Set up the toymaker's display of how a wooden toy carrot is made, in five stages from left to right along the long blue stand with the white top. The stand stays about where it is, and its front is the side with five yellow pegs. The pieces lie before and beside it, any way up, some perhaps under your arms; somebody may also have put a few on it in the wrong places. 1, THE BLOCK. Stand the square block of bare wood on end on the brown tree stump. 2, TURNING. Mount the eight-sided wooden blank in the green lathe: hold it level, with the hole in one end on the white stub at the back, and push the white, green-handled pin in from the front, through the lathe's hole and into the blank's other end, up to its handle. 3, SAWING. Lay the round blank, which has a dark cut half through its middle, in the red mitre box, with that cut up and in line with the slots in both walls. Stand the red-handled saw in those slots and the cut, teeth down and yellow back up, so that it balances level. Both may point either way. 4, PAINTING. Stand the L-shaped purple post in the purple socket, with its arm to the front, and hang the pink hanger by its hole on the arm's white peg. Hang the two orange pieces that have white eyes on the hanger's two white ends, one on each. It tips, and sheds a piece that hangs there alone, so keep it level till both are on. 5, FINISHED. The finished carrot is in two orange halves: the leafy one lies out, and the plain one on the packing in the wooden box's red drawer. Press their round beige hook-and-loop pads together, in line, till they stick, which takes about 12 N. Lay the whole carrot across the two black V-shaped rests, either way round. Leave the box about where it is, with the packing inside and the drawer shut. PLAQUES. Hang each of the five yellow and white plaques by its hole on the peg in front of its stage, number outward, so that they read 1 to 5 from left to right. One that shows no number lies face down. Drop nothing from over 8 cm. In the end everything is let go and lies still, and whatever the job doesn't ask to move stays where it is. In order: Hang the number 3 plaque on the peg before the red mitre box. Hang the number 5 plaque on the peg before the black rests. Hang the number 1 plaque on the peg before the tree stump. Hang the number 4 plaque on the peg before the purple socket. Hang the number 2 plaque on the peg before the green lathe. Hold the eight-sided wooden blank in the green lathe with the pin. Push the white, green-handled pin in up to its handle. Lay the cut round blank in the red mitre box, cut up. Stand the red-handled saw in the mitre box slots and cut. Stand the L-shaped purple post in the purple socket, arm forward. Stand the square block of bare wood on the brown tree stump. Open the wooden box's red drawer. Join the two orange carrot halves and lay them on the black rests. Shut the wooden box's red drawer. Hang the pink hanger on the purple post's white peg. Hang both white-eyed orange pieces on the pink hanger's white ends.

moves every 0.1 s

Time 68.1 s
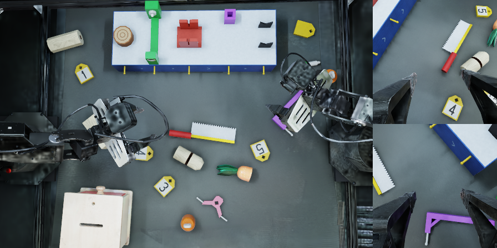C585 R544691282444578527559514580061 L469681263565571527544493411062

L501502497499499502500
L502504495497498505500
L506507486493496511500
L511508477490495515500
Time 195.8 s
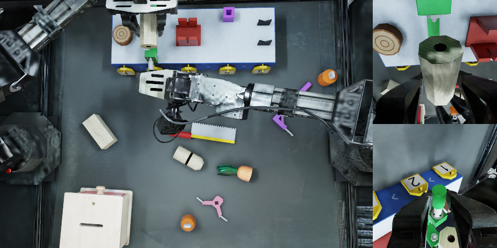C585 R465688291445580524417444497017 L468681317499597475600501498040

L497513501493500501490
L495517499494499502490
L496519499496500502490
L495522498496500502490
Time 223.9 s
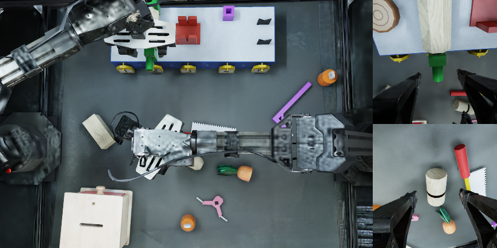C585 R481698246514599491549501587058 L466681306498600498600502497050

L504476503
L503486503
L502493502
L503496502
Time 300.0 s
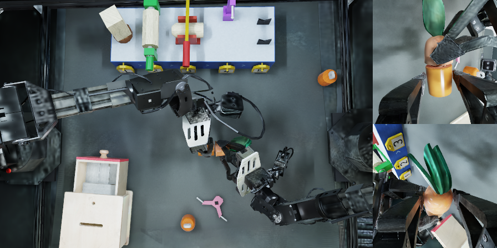C585 R510696248448555565505578438038 L505695245531576443504439421036

R488491498501497503490 L512493495499497497490
R488491498501497503490 L512493495499497497490
R489492497501497503490 L512493496499497497490
R489491498501497503490 L512493495499497497490
R488492497501497503490 L512493495499497497490
R488491498501497503490 L512493496499497496490
R489492497501497503490 L512493495499497496490
R488491497501497503490 L512492495499497496490
R488491497501497503490 L512494495499497497490
R489492497501497503490 L512493495499497497490
R488491497501497503490 L512493496499497497490
R488491497501497503490 L512493495499497496490
R489491498501497503490 L512493495499498496490
R488491497501497503490 L512493495499497496490
R489492498501497503490 L511493496499497497490
R491493498500497503490 L510493496499498497490
R493494498500498502490 L507495496
R495495498 L505496497500499498490
R498497499500499501490 L503497498
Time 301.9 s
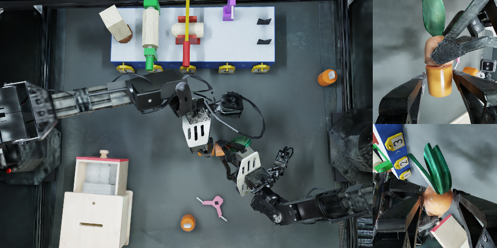C585 R510697249447555565505578438038 L505695245531576443505439421036

R500498500500500501490 L500498499500500500490
R500498500 L499498499
R501499500500500500490 L498499499
L499499498
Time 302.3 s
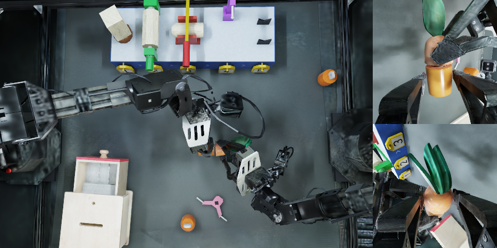C585 R510697249447555565506579438038 L505695245532576443505439421036

L499498498
L500498499
R501498500 L499499498
L499499498
L499499499
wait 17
R500499500 L499500500
R501499499500501500490
L498500500500501501490
hold
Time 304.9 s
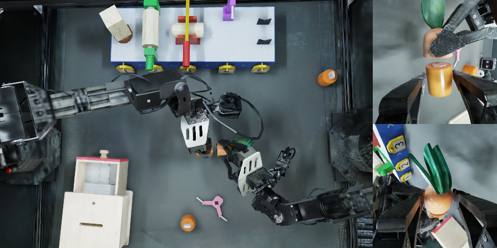C585 R511696249449555566505578438038 L503695245530576443505439421036

L502499501
L505499501
L505499502
L505498501
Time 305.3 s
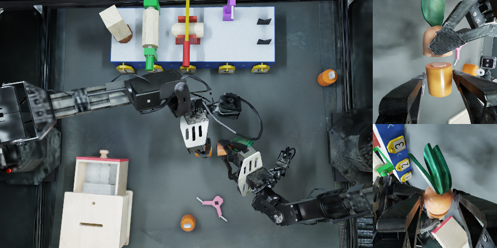C585 R511696249449555566505578438038 L503695245529576442505439421036

L504499501
L503499500
L503499500
L503499501
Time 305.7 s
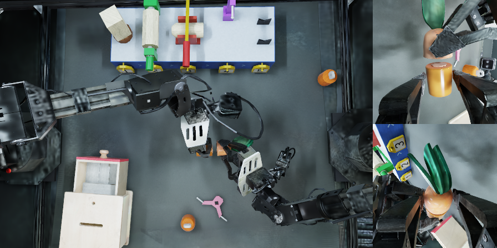C585 R511696249448555566505579438038 L504695245530576443505439421036

hold
hold
hold
hold
L499502499
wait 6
R499499501 L500500500
R498499501501499501490 L502500500500499499490
R496498501 L504500501
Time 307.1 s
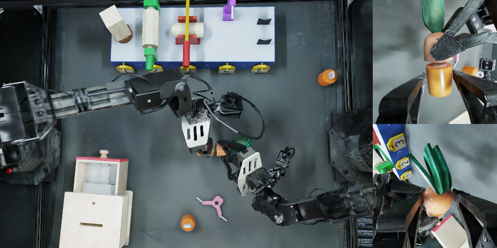C585 R510696249448554566505579439038 L504695245531576443505439421036

R496498502501498500490 L506499500500497498490
R494498501502497501490 L508498500500496498490
R491496501502495501490 L509497499499495498490
R489495501502494501490 L511496499499494497490
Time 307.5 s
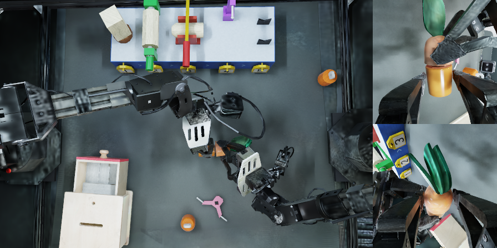C585 R510696248447554565507579440038 L505695245532576443506439421036

R487495501503493501490 L514495499499493496490
R485492500503493502490 L515494498498493496490
R485491500503493502490 L516492499498493496490
R484490501503494503490 L517490499498493495490
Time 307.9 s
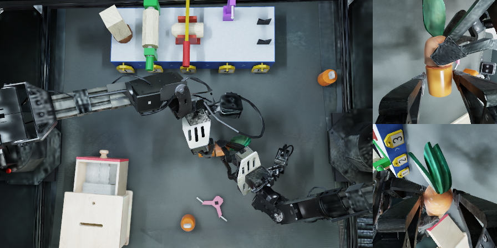C585 R510697249446554564510580440038 L505696245532576444509439422036

R485490500503494503490 L517491500499494495490
R485490500502495503490 L517490499499494494490
R485489500502495503490 L517490499499494494490
R485489500502495504490 L517489499499495494490
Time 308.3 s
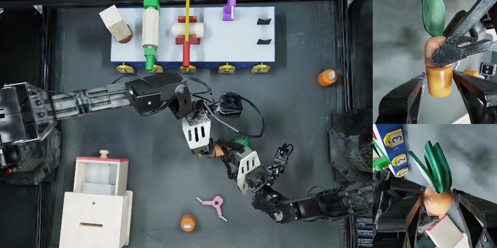C585 R510697249446555564511580441038 L505696245532576444509439422036

R485488500502496504490 L517489499499495494490
R485488500502496504490 L517489499499495494490
R485488499502495504490 L517489499499495494490
R485488499502496504490 L517489499499495494490
R485488499502496504490 L517489499499495494490
R485488499502496504490 L517488499499495494490
R485488500502496504490 L517489500499495494490
R485487499502495504490 L516489499499495494490
R486489500502496504490 L516489500499495494490
R485488499502496504490 L517489500499495494490
R485488499501496504490 L517489500499495494490
R485488500502496504490 L517488499499495494490
R485488499502496504490 L517489500499495494490
R486489500502496504490 L516489500499495494490
R485488499501496504490 L516489499499495494490
R486489499501496504490 L516489499499496494490
R486489499501496504490 L515490499499496495490
R489491499501496503490 L513491500499496495490
R491492499501497503490 L511493500499497496490
R493494500501498502490 L508494500500498497490
R496496500 L505496500
R498497500501499501490 L503497500500499499490
R499498500 L501498501
R500498501500500500490 L500499501
R501500501 L499499500500500500490
hold
hold
hold
hold
L500498501
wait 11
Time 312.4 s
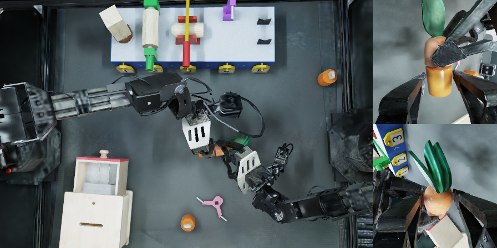C585 R510697249445554564511580441038 L505696245533576444510438422036

L499500501500500500523
L500500500500500500523
L500500500500500500516
hold
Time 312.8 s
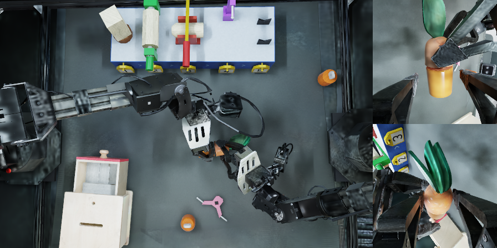C585 R510697249445554564511580441038 L505696245533576444510438422058

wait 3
L499499501
L498497503
L496491507
L494486511
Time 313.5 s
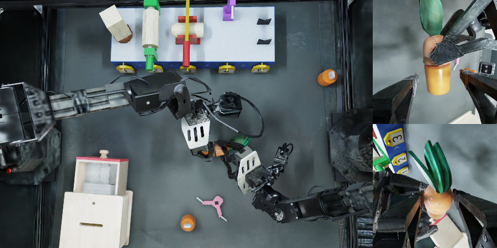C585 R510697249445554564511580441038 L504695245532576444509439422058

R505494503499503502490 L492481516
R510486505497506504490 L491478519
R523475512495512506490 L492481517
R534469519493518508490 L495485513
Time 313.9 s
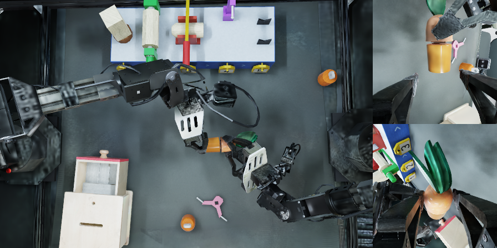C585 R515692252449555567501578437038 L501689250532576444510438422058

R544465527489525510490 L493491507501503498500
R549464533487530511490 L490496503501507496500
R549467540485534512490 L478502502503516491500
R546470545485535513490 L466507502504522489500
